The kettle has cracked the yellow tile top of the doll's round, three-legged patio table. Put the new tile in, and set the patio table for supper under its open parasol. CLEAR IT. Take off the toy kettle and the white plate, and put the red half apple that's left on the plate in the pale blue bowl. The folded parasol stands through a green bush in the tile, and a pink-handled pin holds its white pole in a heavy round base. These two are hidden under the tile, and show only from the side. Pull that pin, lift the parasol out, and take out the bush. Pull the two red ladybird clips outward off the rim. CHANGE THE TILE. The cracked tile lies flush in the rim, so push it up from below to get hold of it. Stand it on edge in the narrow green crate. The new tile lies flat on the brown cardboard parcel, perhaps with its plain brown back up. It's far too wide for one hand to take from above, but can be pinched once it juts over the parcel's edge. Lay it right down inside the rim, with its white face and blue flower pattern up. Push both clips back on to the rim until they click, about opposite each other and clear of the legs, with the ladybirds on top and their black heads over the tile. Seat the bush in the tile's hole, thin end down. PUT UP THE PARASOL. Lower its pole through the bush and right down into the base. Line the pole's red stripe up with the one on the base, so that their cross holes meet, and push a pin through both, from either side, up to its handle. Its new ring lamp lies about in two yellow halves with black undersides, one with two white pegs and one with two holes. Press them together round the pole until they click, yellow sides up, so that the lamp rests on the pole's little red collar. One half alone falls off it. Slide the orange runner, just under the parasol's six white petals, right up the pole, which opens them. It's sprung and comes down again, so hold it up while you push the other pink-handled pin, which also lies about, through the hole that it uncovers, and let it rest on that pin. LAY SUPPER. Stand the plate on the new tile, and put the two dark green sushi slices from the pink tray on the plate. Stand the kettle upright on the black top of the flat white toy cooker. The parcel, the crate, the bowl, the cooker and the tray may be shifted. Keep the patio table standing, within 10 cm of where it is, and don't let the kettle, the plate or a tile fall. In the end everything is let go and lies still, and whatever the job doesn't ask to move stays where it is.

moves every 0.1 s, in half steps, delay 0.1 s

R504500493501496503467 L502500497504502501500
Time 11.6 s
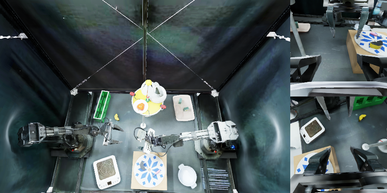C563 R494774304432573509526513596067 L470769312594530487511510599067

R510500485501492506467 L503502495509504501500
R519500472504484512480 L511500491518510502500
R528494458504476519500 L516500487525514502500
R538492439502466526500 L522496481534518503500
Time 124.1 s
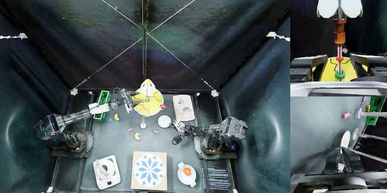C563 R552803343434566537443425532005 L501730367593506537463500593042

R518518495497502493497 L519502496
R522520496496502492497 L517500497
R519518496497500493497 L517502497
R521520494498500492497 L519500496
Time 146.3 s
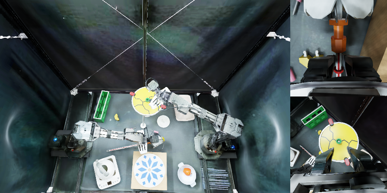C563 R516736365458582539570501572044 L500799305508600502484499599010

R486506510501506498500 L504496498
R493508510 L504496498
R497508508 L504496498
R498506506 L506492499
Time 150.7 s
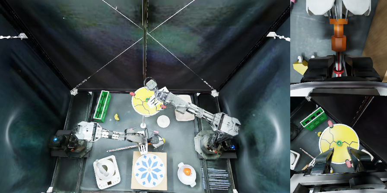C563 R514736366459582541572501569044 L501804304510599501484500599010

hold
hold
hold
hold
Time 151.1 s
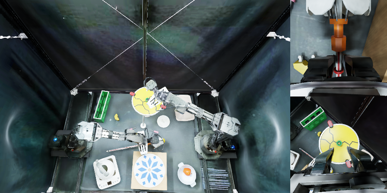C563 R514737366460582541572501569044 L501804304509600502484500599010

hold
R496502502
R495502504499502497500
R492506504
R493508503499504497500
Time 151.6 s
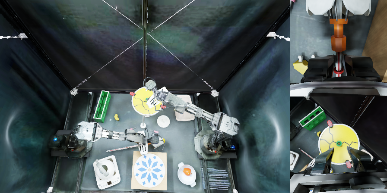C563 R513737367461582541572500569044 L501804304509600501484500599010

R492512502
R493510503500504500500
R495510504500506500500
R494510506500506500500
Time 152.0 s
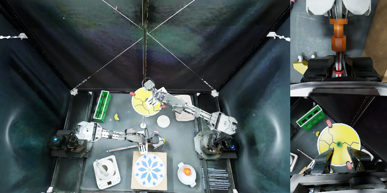C563 R512740368463583542574499567044 L501804304509600501484500599010

R493510503
R495510504502504501500
R495510504501506503500
R495514504500506500500
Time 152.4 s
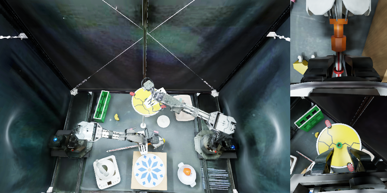C563 R511741368464583543576499565044 L501804304509600501484500599010

R498518503500506500500
R498518503500506500500
R499518502
R498520503500506500500
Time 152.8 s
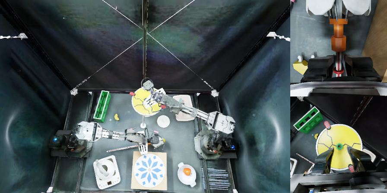C563 R510743369465583544578499563044 L501804304509600501484500599010

R497520505498506499500
R498518503498506499500
R499518504
R498516503500506500500
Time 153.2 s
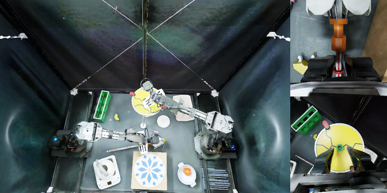C563 R510746370467583545580500560044 L501804304509600501484500599010

R499516502
R501518503501506498500
R501520503
R502518501
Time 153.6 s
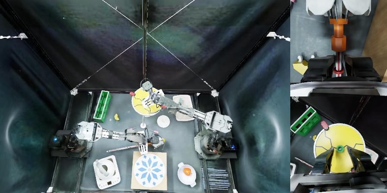C563 R509748371468583546582500558044 L501804304509600501484500599010

R501518498
R502520501
R503516499
R503516499
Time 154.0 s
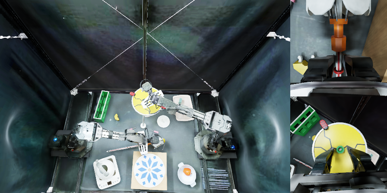C563 R509751371468583547582499557044 L501804304509600501484500599010

R504518498
R504516498
R503516499
R504518498
